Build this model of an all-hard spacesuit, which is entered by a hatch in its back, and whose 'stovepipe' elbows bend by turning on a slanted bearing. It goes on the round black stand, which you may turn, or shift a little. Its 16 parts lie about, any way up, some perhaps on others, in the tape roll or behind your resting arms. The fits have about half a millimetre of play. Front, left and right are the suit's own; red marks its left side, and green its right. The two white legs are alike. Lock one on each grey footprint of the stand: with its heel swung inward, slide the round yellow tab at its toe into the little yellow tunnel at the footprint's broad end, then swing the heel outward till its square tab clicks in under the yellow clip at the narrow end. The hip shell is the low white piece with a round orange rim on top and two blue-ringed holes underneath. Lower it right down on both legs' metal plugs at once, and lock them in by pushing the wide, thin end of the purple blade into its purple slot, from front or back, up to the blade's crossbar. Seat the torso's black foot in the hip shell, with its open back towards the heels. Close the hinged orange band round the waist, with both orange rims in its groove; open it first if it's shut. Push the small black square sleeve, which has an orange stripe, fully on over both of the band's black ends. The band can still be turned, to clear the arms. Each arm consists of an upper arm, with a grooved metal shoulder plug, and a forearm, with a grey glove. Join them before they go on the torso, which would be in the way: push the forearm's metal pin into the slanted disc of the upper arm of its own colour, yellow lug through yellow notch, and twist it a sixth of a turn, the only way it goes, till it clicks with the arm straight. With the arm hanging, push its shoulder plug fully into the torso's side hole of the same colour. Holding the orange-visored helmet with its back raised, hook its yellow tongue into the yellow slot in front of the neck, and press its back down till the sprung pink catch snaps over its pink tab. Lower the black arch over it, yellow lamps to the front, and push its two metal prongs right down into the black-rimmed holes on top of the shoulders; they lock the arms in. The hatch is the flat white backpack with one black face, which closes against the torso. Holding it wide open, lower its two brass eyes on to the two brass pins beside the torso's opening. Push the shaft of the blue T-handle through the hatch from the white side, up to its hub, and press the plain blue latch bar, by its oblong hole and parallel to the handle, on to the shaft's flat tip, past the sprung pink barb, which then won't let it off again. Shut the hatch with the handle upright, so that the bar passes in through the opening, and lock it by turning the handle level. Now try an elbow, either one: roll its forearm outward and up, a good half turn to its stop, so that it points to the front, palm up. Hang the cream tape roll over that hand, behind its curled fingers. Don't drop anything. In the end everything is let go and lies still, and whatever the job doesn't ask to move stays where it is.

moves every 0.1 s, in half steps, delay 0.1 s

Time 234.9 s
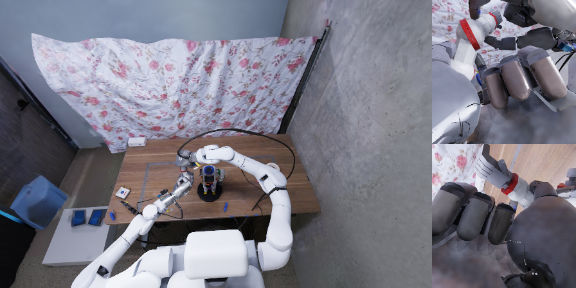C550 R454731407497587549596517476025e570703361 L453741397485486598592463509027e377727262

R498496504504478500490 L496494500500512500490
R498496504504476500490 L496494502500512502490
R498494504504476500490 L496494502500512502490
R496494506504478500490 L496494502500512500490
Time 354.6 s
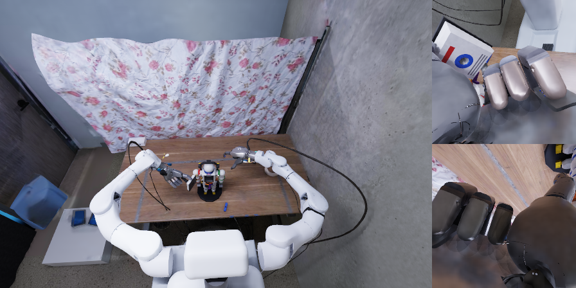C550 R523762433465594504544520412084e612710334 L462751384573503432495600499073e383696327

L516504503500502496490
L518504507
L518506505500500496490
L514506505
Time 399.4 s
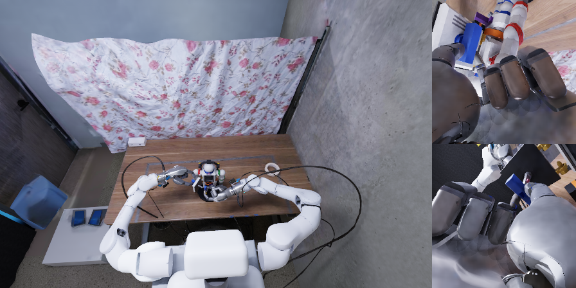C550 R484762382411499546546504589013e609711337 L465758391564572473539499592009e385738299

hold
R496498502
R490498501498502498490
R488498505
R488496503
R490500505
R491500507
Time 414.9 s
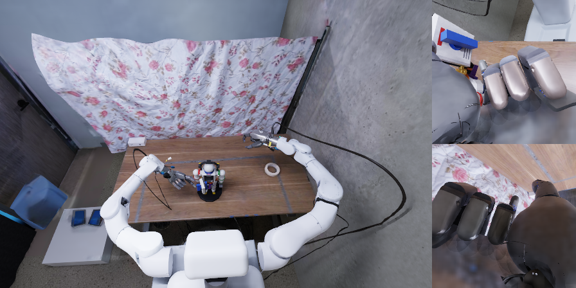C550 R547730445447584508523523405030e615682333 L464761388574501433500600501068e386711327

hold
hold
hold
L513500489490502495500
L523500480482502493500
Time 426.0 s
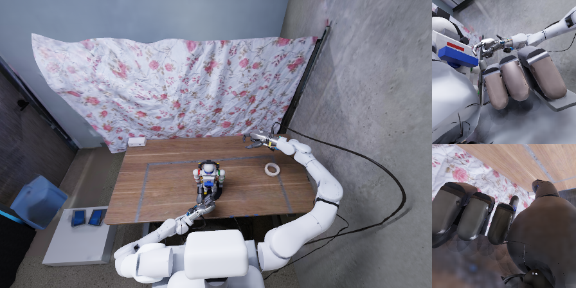C550 R547730445447584508523523405030e615682333 L488762384508409540600508498068e395752288

L498536476514492529500
L493526483516490531500
L493520489518490529500
L492516493518490529500
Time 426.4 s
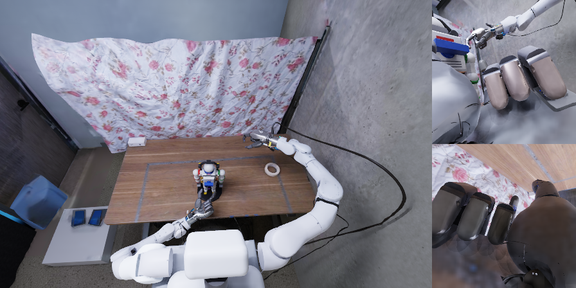C550 R547730445447584508523523405030e615682333 L487768379526408529596529506068e393751285

L492516497518488531500
L490514497518488529500
L492512497516488529500
L492512499516488529500
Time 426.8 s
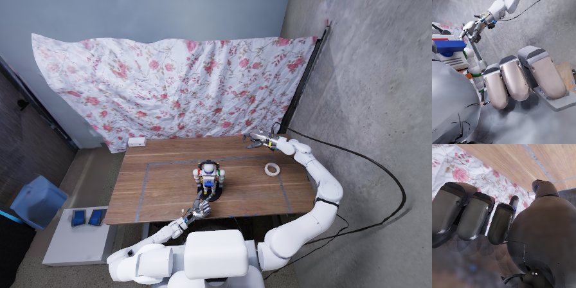C550 R547730445447584508523523405030e615682333 L486771379545413520586548519068e391749282

L492510499518488529500
L492510499518488529500
L492508501516488529500
L492508501516486529500
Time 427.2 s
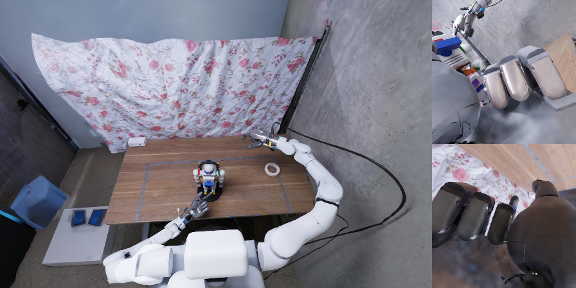C550 R547730445447584508523523405030e615682333 L485773378562422513571562532068e389747280

L492508499518486529500
L492508499518486527494
L490506501516486527494
L492506501516486529495
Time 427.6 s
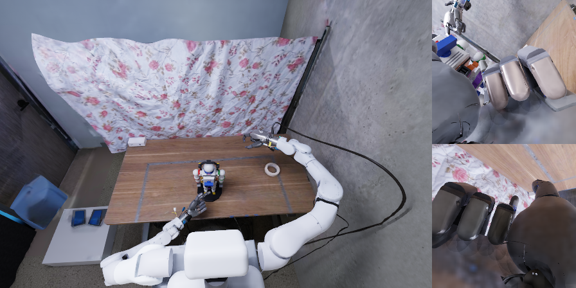C550 R547730445447584508523523405030e615682333 L484775378576436510553570548065e387745278

L492504501516486529500
L490504503516486527500
L490504503516486527500
L488504503516486529493
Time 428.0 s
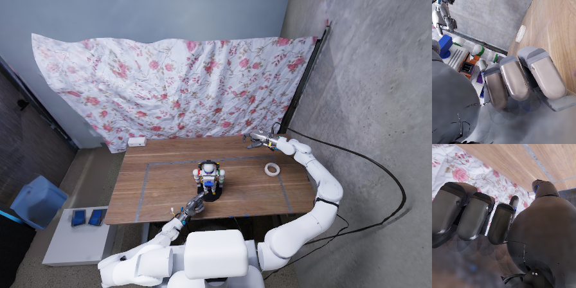C550 R547730445447584508523523405030e615682333 L482776379589455511529573563059e386744276

L488502503516486529493
L486500505518484527495e501500484
L485500507518484527500e501502484
L481500509516484527495
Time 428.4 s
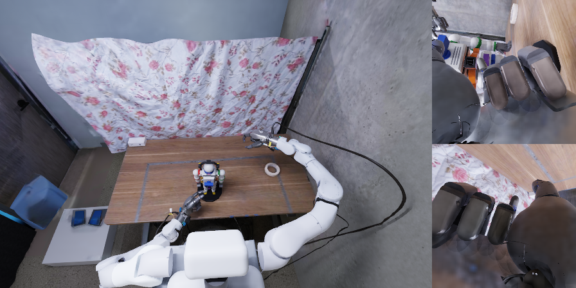C550 R547730445447584508523523405030e615682333 L480777379595472515508568573052e385742274

L477498510516486527500
L473498512516486527500
L471500514516486527500
L469500518518486527500
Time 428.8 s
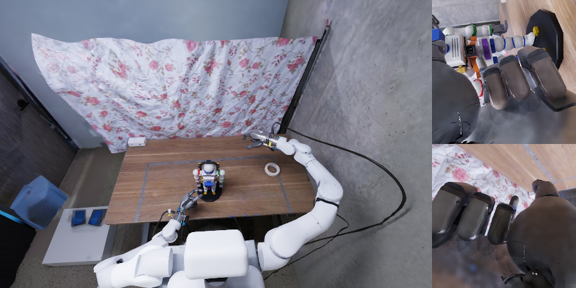C550 R547730445447584508523523405030e615682333 L476776381597489522488558581047e384741273

L464502522518486529500
L458508527516486529500
L454510529516486529500
L452514535518484529500
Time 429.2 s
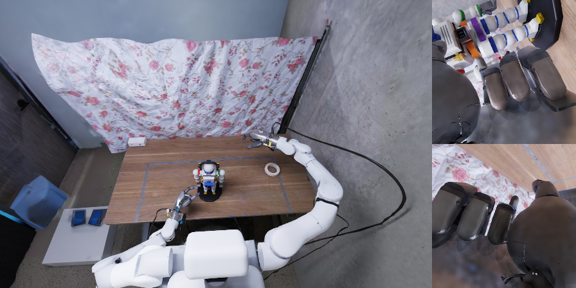C550 R547730445447584508523523405030e615682333 L469777386595507531469542585047e383740274

L451514539518484529500
L455518543518484529500
L459518545520486529500
L467520548518486527500
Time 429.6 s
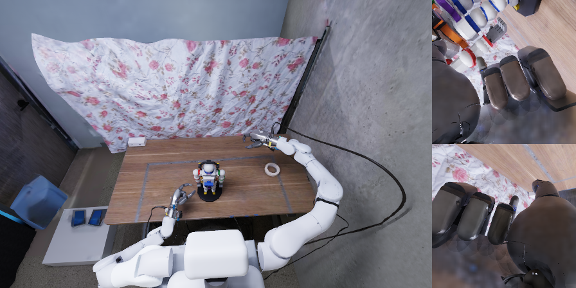C550 R547730445447584508523523405030e615682333 L460781393588522542454521586047e385742275

L473518546516486523500
L482512535513490515500e526532500
L496510528507494509500e528532496
L504510522504494506500
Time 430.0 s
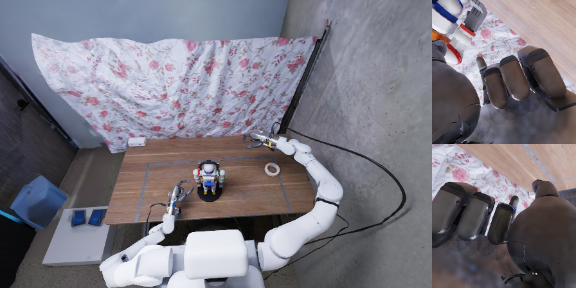C550 R547730445447584508523523405030e615682333 L458784400582529550446506584047e389748277

L509508519504496506500
L509502517504496504500
L509504515e522520498
L511504513502498502500e524522494
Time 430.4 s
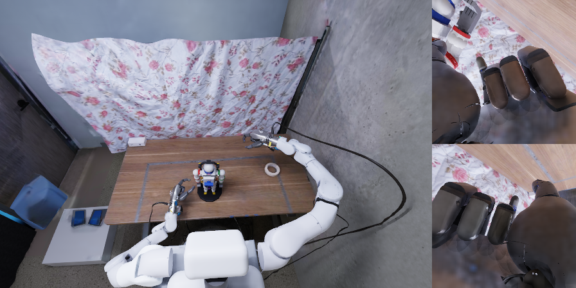C550 R547730445447584508523523405030e615682333 L460785403580531552445503583047e392751277

L503506512504496504500
L503506512504496504500
L501504510
L502500504
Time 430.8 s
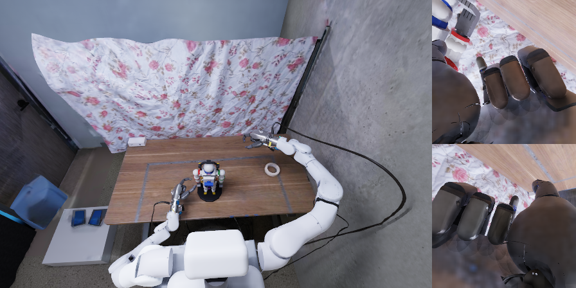C550 R547730445447584508523523405030e615682333 L461786404578532554443500582047e395753277

hold
hold
L515506511498500498500
L527510518
L527510518
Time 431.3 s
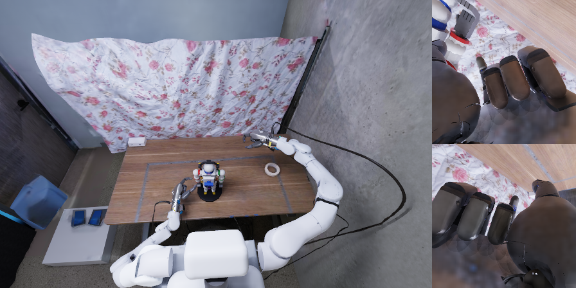C550 R547730445447584508523523405030e615682333 L463787406578531554443501582047e397755278

L521508515
L517508513e524518500
L515506511e524516496
L505506508
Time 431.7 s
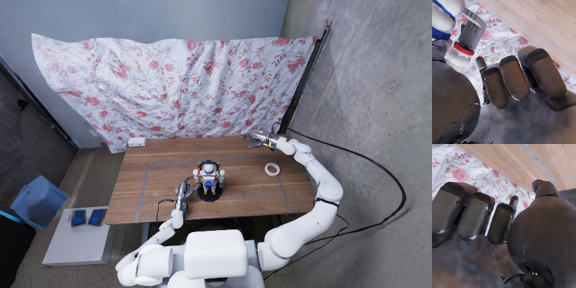C550 R547730445447584508523523405030e615682333 L467788409579531553444501583047e401758280

L505506508
L509504509
L510498507498500500486
L508496505498500500486
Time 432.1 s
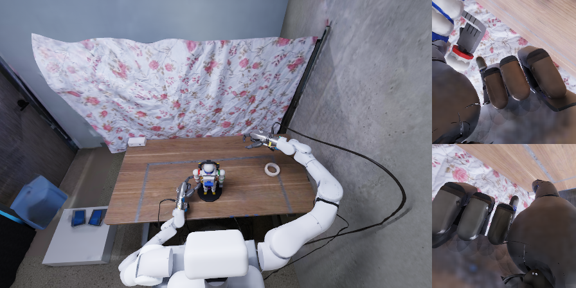C550 R547730445447584508523523405030e615682333 L468789410578532554443501582037e403759280

L506492502500500500486
L502496502500500500490
L502498500500500498475e508506495
L500498500500500498476e508506495
